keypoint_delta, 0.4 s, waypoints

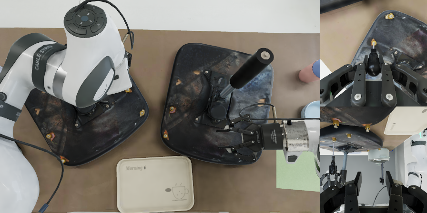R 196 636 -3, -91 42 -6, 6 -1 -100, 45. L -116 655 191, 1 100 0, -45 0 -89, 26. Camera 874, 1 99 15, 100 -1 0

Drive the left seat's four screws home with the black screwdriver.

R500500500500500496500500505 L498500499510499524486500477
